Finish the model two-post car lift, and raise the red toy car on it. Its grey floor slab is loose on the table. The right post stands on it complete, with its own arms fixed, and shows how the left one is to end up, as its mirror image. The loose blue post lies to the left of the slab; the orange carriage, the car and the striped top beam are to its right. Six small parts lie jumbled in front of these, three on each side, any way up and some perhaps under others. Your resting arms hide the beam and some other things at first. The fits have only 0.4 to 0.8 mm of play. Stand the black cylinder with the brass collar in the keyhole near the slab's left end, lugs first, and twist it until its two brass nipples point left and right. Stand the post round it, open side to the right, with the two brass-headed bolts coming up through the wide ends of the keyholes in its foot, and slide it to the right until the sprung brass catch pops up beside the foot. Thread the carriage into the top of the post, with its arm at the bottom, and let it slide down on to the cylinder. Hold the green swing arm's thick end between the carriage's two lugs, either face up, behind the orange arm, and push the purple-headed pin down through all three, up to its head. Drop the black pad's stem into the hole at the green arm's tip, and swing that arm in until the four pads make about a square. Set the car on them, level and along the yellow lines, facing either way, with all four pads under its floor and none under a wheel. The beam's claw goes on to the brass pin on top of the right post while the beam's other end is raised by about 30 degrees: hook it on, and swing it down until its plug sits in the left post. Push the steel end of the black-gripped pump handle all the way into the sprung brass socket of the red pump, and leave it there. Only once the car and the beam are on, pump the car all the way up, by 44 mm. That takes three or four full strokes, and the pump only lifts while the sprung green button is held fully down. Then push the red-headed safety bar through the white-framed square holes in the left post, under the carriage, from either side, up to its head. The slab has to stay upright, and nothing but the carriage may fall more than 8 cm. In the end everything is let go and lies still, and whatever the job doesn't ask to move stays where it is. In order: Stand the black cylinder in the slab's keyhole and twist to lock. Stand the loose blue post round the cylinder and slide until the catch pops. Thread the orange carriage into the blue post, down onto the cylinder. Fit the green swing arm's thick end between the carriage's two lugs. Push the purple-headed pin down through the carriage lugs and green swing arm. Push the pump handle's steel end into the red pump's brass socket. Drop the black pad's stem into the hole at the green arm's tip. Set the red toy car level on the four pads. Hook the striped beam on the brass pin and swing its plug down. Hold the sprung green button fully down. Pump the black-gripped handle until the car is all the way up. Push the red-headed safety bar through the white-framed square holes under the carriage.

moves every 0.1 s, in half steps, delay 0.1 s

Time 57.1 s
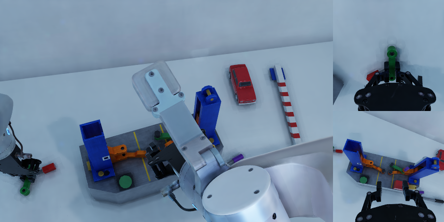C556 R501624319474571566582480554036e596557281 L426681326504600500401504510010e427579256

R553530512490476473500 L501462494
R550532513489474475500 L501444496
R549530517491474475500 L500440500
R547534519489474477500e531522497 L502460502
R543536518489474477500e527526500 L501482504
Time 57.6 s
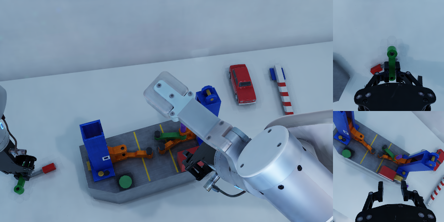C556 R512632321477582553559469575033e605558279 L426672324503600499401504511010e425575254

R539540517486474480494 L502494502
R537540517486472480494 L502496502
R539540519488472481493 L502496502
R535542518487470483500e497488497 L502496502
R533544516485470484500e487468495 L500496502
